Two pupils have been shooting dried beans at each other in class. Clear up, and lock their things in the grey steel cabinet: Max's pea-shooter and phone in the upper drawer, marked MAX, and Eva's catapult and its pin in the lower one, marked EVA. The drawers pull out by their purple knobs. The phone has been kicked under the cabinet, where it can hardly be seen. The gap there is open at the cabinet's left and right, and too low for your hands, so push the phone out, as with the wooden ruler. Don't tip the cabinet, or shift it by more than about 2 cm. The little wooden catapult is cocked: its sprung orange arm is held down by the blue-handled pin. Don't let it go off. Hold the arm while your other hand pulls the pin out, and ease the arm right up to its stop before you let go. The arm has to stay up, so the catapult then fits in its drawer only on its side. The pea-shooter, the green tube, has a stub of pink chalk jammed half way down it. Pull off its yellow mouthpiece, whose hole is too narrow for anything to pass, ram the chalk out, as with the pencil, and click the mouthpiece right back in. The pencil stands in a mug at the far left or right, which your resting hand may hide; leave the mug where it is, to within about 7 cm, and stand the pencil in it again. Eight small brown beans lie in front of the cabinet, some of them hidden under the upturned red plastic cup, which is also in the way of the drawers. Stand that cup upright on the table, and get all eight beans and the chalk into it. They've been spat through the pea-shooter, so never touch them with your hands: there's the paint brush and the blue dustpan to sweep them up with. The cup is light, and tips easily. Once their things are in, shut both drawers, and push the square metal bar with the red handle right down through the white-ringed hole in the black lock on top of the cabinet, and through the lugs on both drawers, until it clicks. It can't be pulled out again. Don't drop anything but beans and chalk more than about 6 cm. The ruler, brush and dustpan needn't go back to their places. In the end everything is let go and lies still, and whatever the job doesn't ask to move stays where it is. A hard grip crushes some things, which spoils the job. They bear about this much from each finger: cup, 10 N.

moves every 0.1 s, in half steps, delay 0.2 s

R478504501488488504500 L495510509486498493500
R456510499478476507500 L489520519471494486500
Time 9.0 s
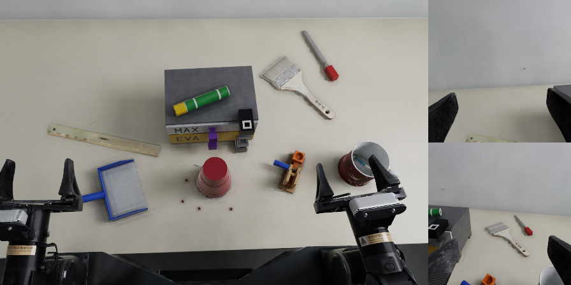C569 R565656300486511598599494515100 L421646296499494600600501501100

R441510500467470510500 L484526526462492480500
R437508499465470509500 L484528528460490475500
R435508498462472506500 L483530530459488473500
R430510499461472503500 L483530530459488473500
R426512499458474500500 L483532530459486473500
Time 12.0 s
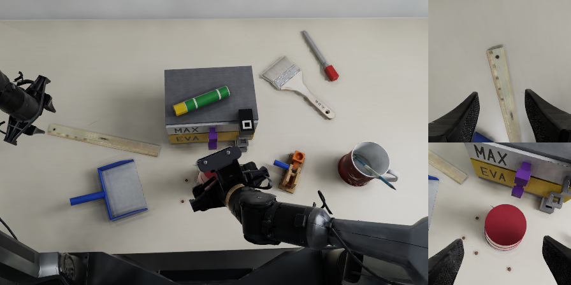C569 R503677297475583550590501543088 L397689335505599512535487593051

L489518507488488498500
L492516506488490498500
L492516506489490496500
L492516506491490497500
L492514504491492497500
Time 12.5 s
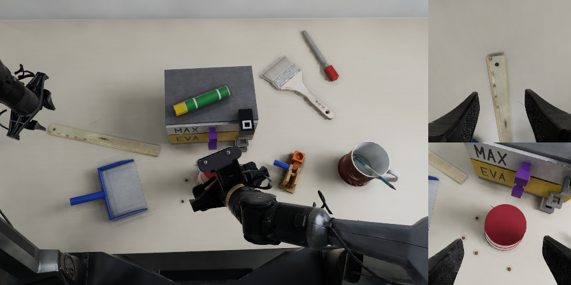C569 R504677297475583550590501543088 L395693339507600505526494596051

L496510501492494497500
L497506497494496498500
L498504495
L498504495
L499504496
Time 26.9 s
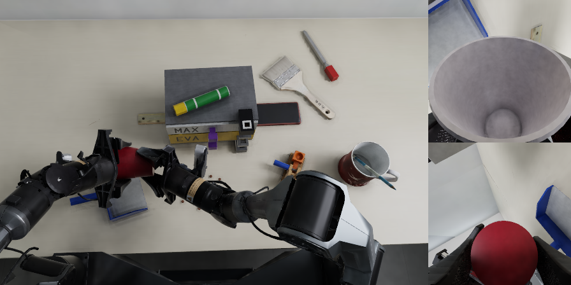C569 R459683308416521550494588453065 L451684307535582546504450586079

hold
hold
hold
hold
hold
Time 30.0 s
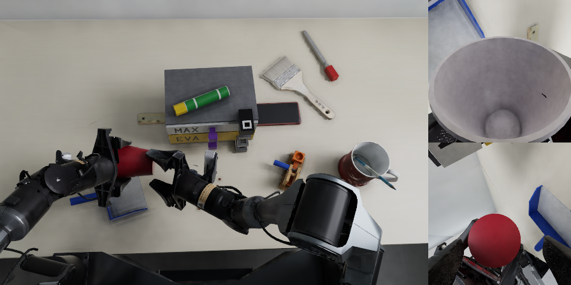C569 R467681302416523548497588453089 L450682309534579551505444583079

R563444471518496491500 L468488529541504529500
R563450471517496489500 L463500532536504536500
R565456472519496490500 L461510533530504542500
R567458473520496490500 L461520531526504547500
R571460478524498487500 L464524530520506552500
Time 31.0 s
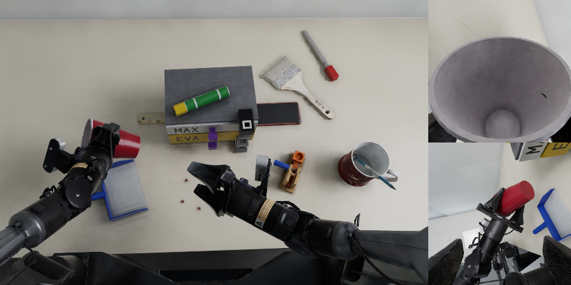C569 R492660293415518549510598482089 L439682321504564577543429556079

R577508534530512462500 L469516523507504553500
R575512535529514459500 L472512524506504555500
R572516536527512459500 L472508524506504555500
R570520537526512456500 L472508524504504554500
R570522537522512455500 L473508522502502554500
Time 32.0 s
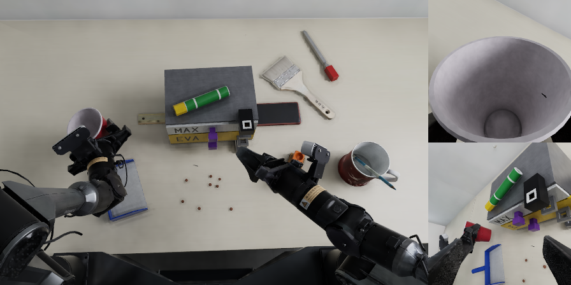C569 R523662307440537571564576514089 L428690330464549579583478551079

R564504540508506452500 L483526513501500539500
R564506540505506451500 L491538507502500524500
R566506540501504449500 L497526503502500511500
R569510539499502449500 L501510503502502505500
R569512539493500449500 L504504501
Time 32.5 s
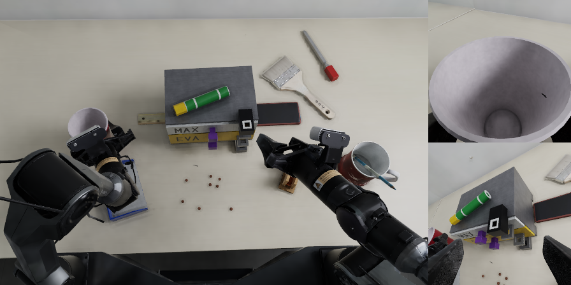C569 R536663316458549576585551515089 L424696332452540578585499552079

R569514539488498449500 L504504501
R571514540483494452500 L504504501
R571514538480492455500 L504504501
R569516539476488460500 L503504499499502502522
R568516541475484462500 L503504499500502500522
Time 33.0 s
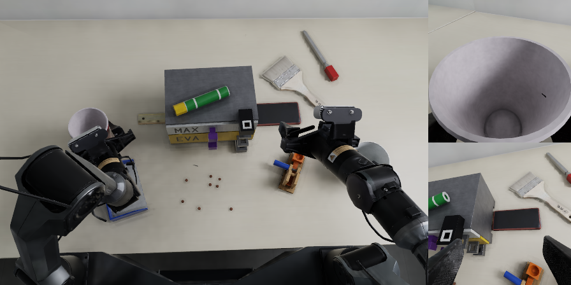C569 R551665324477567571597518514089 L425696332452539579585500552079

R566520542471478467500 L501500498500502500511
R563524544470476470500
R555530547469474474500 L511488476
R550534551470472477500 L523476453
R540540554469470480460 L531466437
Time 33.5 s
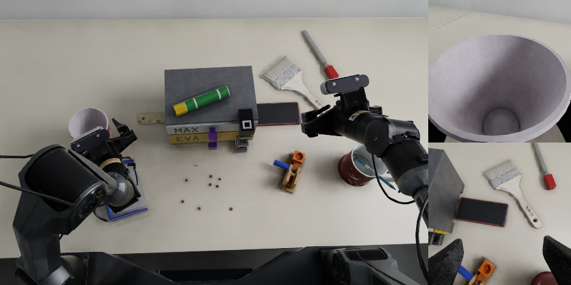C569 R564669335487583554596497528089 L426696332454539580587500550100

R534546554469470485460 L529462430
R525550555470472487471 L518466443501496485500
R519552553474472491490 L508468454502496471500
R510554555477474494500 L498474470504498459500
R507556553479476495500 L495478477503498455500
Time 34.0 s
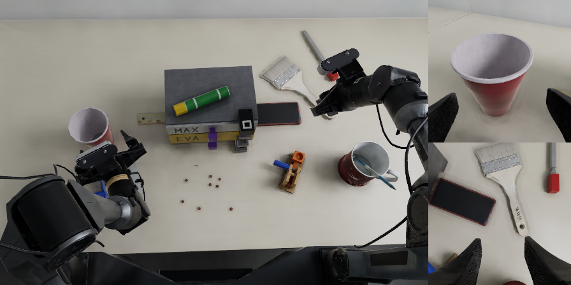C569 R570678348487593534587495548046 L433689321458541581587493549100

R502556554482476496500 L493482483505498451500
R500554553484476497500 L494482487505498451500
R498554552488476498500 L494484487505498451500
R498554552488476498500 L496486486505498451500
R499536534492482499500 L495490483503496450500
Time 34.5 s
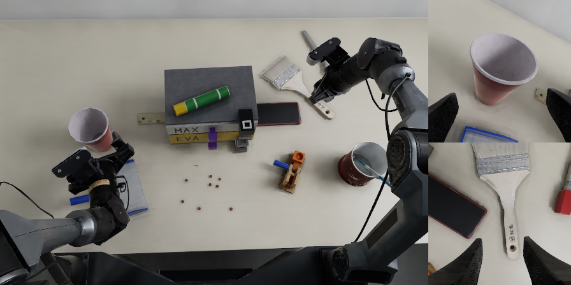C569 R571690360485597521577498563046 L432685317472550582579464549100

R498516512494490500500 L495494483501494449500
L495496483500494451500
R499498496 L496498482500492451500
R501498496 L496500482498492451500
L496502482496490452500
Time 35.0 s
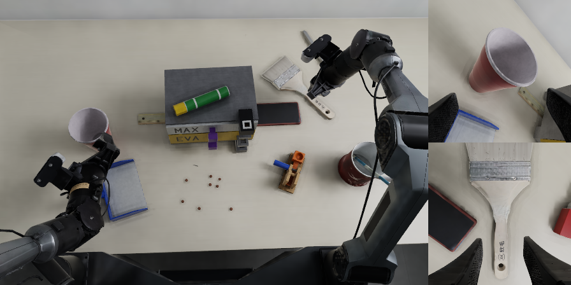C569 R571695365484597517573499569046 L431684313487556582559438552100

L497504480493490453500
L495506477493488453500
L496506475491486454500
L496506475490484456500
L495508473487482459500
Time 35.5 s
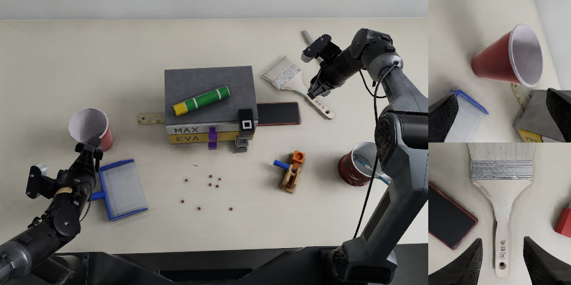C569 R571695365484597516572500569046 L430685309499562579529425559100

L493508472485480459500
L494508470480480461500
L494508470479480463500
L497506471476480466500
L496500475473478469500
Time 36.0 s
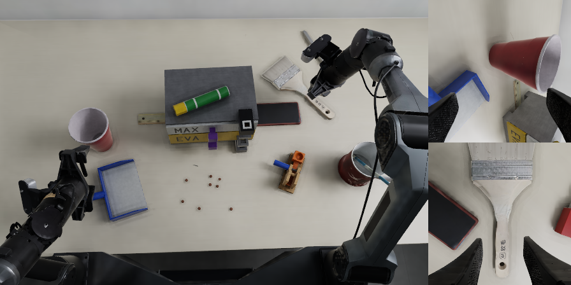C569 R571695365484597516572500569046 L428687304506569572501428569100

L493500476466478475460
L490502475463480478460
L490502473461482484461
L492504474458486487480
L490508473454486492493
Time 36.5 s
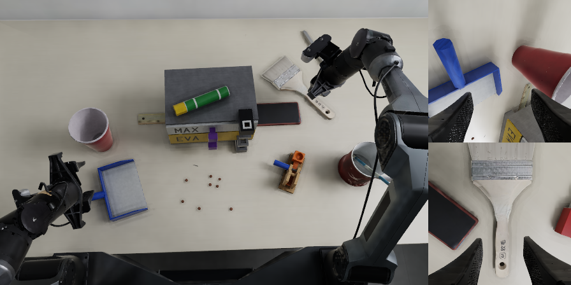C569 R571695365484597516572500569046 L426688298511583555475449582053

L488508473453488496500
L490504480466492499500
L491502482470494502500
L495504483467498503500
L495502485469498504500
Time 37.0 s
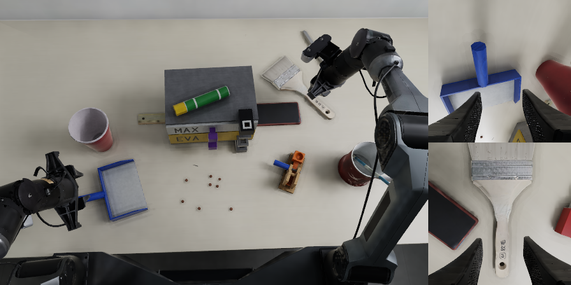C569 R571695365484597516572500569046 L425690294511594532468473591046

L493502483468498506500
L492502480465498509500
L493500483469500508500
L496498488479500505500
L498498493489500502500
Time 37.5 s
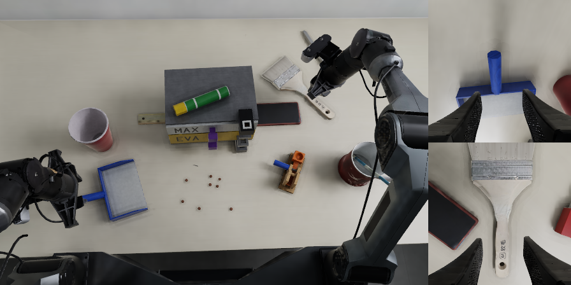C569 R571695365484597516572500569046 L424691291506599508467494594046

L499498496
hold
hold
hold
hold
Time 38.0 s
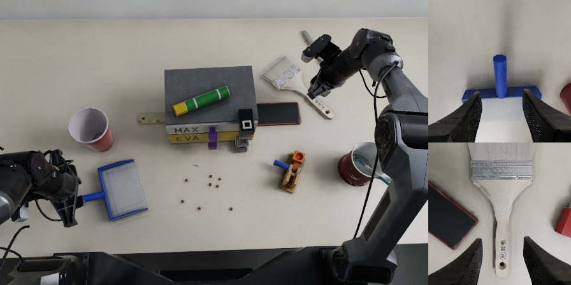C569 R571695365484597516572500569046 L423691290505600504467498594046

hold
hold
hold
R497524503500502500500 L499522502
R495548507 L500544500500498500500
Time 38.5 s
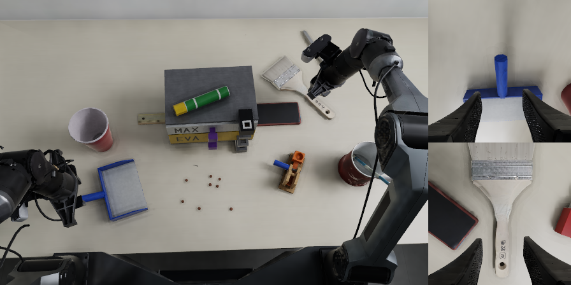C569 R571695365484597516572500569046 L423691290505600503467498595046

R495568507500504500500 L500562500
R497578508 L501568503504496499500
R493574508 L503562503
R490564509 L505556504
R491540507 L505536504
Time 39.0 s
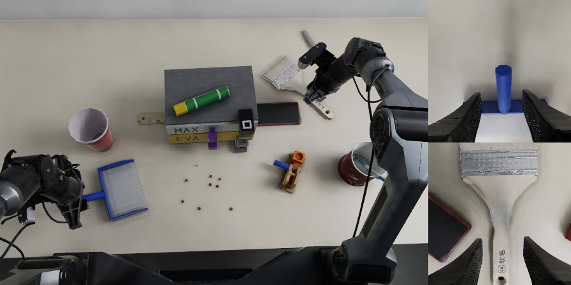C569 R571705366485598515573501568046 L423700289504600502466500594046

R492520504 L504518501
R496508501 L503508499
R496504501 L501506496
R496504499501504503460 L501504496500500500460
R496504499501504503460 L502504494500500500460
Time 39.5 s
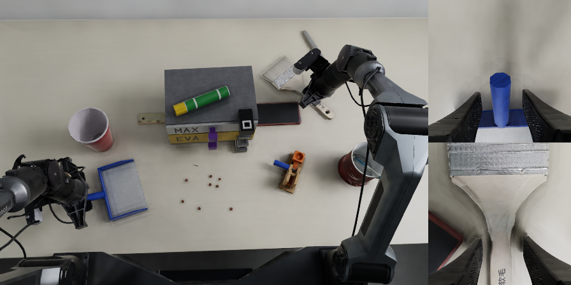C569 R570711367485598515573500568046 L423705290504600503466498594046

R496504499501502503470 L501504496500500500470
R500504500500502500480 L501502498500500500484
R500504500500502500480 L501502498500500500484
R498502499500502500480 L501502498500498500484
R501476496
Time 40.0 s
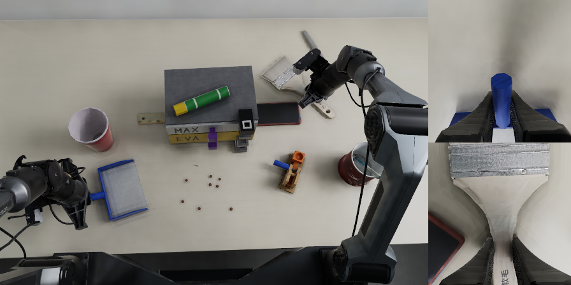C569 R570711367485598516573500568021 L423706290504600503466499594017

R504450495
R516432484500498500490 L508480501500504500490
R530418475500496500490 L513456505500506500490
R542418464499494497490 L531442515501516504490
R553424459497492497490 L544438526500524506490
R556430456497492497490 L554446534501530509490
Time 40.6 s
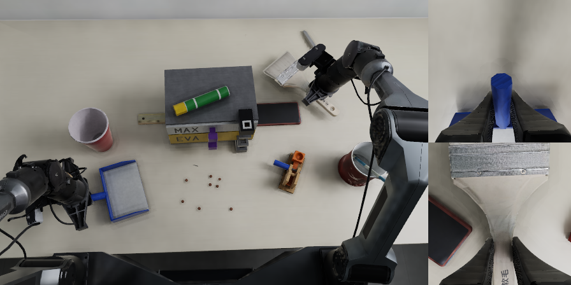C569 R572701364484597517573500568021 L426702290505600502470499595017

R555430454498490495490 L557452537503532510490
R551430450498490495490 L561472538503534510490
R549430445498488495490 L563492537500534511490
R540438436496486494490 L559514536500532511490
R532444427496484494490 L556526535501530509490
